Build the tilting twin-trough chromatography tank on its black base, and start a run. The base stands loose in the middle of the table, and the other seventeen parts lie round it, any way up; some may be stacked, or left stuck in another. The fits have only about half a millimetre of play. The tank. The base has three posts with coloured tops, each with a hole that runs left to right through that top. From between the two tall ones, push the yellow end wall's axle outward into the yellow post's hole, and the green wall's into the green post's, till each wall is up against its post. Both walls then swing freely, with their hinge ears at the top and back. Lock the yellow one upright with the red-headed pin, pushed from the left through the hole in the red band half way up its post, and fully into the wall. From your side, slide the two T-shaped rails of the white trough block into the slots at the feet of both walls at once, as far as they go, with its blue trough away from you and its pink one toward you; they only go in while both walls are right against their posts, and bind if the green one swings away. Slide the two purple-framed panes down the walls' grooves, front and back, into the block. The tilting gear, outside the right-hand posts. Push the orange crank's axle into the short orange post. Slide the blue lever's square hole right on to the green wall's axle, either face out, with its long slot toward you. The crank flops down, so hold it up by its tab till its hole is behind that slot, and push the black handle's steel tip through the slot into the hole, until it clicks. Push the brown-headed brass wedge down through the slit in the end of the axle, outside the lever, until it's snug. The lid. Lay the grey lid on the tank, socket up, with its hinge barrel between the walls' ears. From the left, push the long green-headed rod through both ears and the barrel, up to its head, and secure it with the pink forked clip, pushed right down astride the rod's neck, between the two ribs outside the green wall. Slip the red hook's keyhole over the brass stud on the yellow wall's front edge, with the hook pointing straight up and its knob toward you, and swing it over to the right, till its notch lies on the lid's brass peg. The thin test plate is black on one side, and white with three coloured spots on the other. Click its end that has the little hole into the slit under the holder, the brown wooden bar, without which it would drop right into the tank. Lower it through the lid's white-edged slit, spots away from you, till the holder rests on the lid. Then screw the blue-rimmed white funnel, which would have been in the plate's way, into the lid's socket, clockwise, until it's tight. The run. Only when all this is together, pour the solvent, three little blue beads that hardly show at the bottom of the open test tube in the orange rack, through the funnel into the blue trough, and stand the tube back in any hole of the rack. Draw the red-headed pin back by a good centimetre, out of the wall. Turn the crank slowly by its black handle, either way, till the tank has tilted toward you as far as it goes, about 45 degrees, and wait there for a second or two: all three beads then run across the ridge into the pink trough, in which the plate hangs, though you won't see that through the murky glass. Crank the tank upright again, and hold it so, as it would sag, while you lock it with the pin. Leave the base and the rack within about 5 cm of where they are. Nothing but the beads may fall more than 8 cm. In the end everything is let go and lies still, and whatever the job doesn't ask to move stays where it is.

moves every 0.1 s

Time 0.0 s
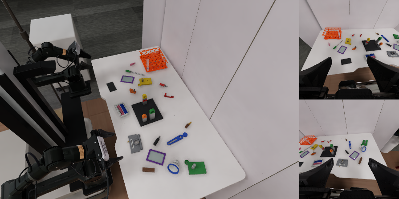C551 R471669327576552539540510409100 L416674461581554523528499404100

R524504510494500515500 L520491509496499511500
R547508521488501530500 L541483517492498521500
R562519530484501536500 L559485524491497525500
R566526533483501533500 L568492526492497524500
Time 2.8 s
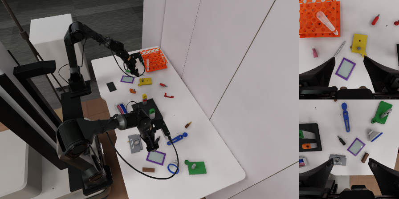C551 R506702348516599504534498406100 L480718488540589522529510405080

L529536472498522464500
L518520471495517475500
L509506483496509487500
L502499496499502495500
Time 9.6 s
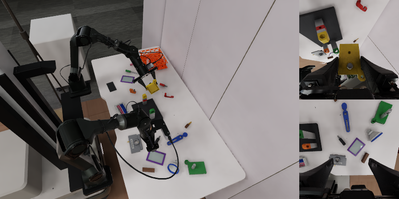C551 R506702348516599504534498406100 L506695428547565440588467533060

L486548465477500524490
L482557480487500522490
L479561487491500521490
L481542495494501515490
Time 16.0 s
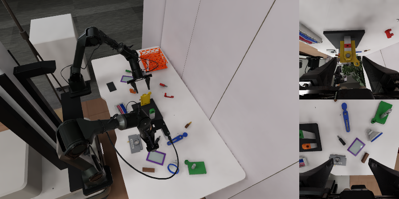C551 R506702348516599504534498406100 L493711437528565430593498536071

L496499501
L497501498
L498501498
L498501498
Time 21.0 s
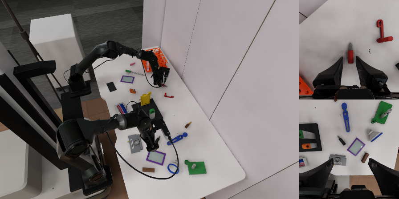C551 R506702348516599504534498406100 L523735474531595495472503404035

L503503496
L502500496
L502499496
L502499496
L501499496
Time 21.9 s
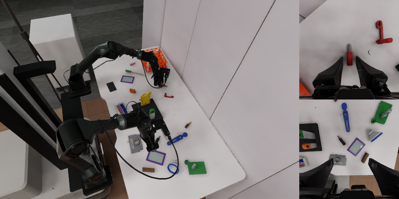C551 R506702348516599504534498406100 L524736473531595494472503404035

L500500500500500500465
L500500500500500500465
L500500500500500500480
L500500500500500500486
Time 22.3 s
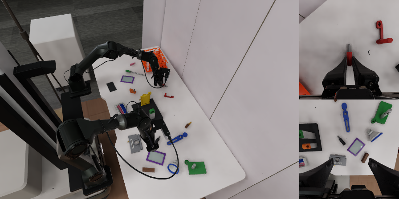C551 R506702348516599504534498406100 L524736473531595494473503404014

L500500500500500500486
L500500500500500500486
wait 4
R504494524509506499460 L499490500
R507488547518512498460 L498480500
R507490569525519501460 L485479488499512501490
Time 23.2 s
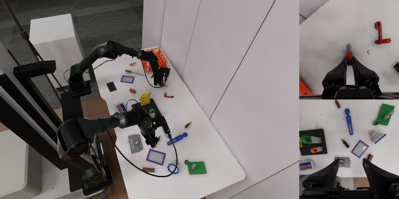C551 R507701356518598512528506404060 L523734473531595493472503404014

R505495580528522505460 L473480475497524501490
R501501584528525510460 L457487462496536501490
R498504584527526512463 L447493455494542500490
R495506584526528515479 L442494454493543497490
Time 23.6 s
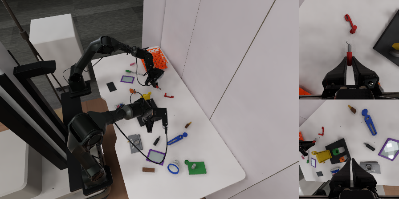C551 R507702381515593535500535406002 L510729462526594478441497420014

R493506583525530517500 L441492454493542494490
R490509582524532520500 L442490457493540490490
R487512580523533522500 L443489459493538487490
R485526567517530522500 L462491467495527489490
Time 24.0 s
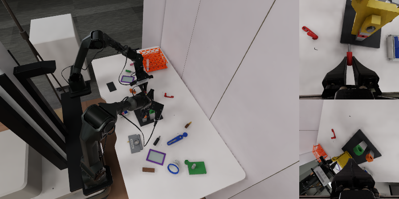C551 R503708406511585552460552424000 L491727449521589460412499452014

R483538555512527522500 L481493473497516492490
R490537538506518515500 L495495484498506496490
R496530526503509508500 L498496492499502498490
R501514515502504502500 L498497497
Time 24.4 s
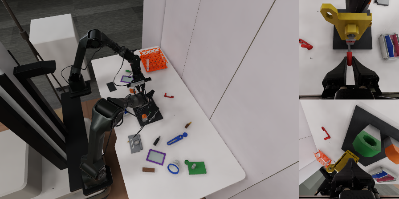C551 R499721418508583555439547437000 L489726444522587456409503459014

R502504508 L498498499
R501499505 L498498499
R500498503 L497498499
R500498503 L497499499
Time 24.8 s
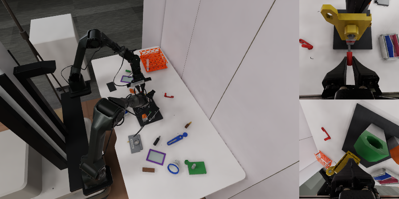C551 R500722419508583555438548438000 L489726444522587456409503459015

R499498502 L498499499
R499499502
hold
hold
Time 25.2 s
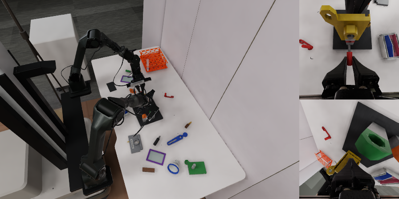C551 R500721419509582556438549438000 L489725444522587456408503460015

hold
hold
hold
hold
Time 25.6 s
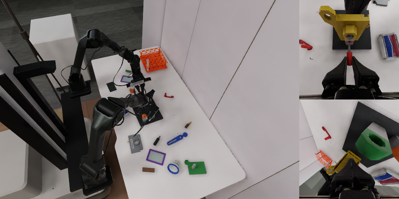C551 R500721419509582556438549438000 L489725443522587456408503460015

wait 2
R498500502 L500500499
R497499504500499501500 L500499498
R497499504 L501500497
R497500504 L502500495
R496502502 L502500494
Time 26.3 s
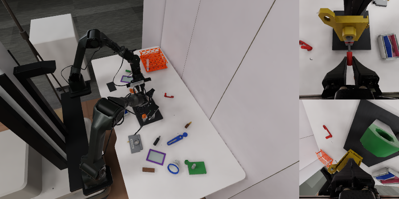C551 R499720421509582557439550438000 L489725443522587456408503461015

R496503501 L503500494
R498502499 L503500496
R498502499 L503500498
R498502499 L503500498
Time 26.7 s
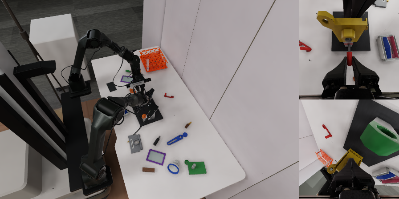C551 R499721421509582557438549439000 L488725442521587456408502461015

R498502499 L503500498
R498502498 L503500498
R498501499 L503500499
L502501499
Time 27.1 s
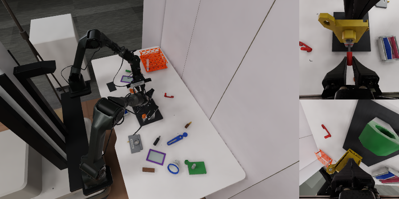C551 R499721421508582556438548438000 L489725441522587456408503460015

hold
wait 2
L502501497
L503501495
L504501493500501501490
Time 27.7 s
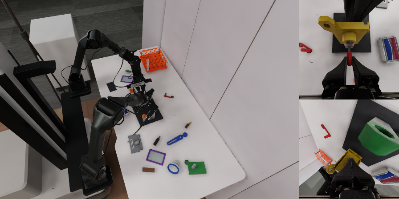C551 R498721421508582556438548438000 L490725440522587456408503460015

L504500492
L503500493
L502501494
L503501494
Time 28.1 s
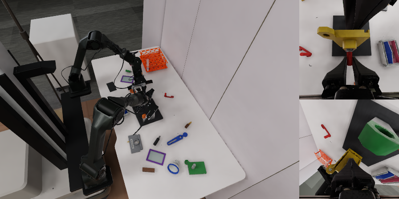C551 R498721421508582556438548438000 L491725437521587456408502461015

L503501494
L502501497
L501501498
L501501498
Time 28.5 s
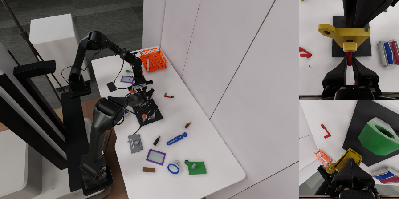C551 R498721421508582556438548438000 L491725437521587456408503461015

L501501497
L501501498
L501501498
L501501498
L501500498
R499500502 L501500498
R498500505 L501501498
R498500506 L501501498
R498500504 L501501498
L501500498
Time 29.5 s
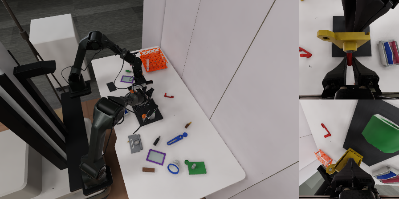C551 R498721422508582556438548438000 L491725437521587456408502461015

L501500498
L501501498
L501501498
L501501498
L501500498
L501500498
R500500500500500500514 L501501498499500500514
R500500500500500500510 L501501498499500500509
R500500500500500500506 L501500498499500500507
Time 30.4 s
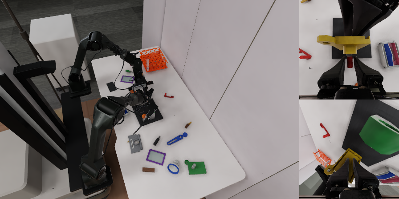C551 R498722422507583555438547437010 L492725435521587455408502462024

R501498502 L499501502
R501498502 L498501505
R501498502 L498501505
R504497496 L497495507
R507497490501501499500 L495490509
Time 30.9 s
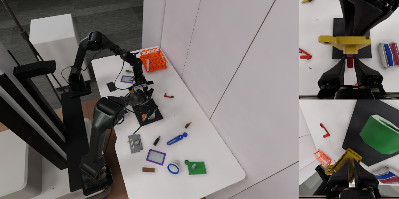C551 R498722422507583555438547437009 L492725435521587455408502461024

R506486480 L492480512
R505474470 L490472515
R505478475 L491477511
R504488483 L494487506
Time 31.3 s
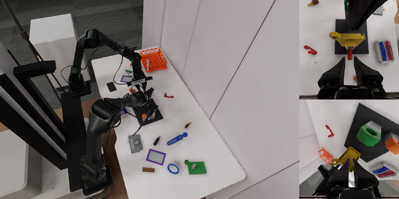C551 R498715418508581558439550439009 L491719440521587455408502461024

R502499489 L496494503
R502503490 L497496501
R502503490 L498495501
R502502491 L498495501
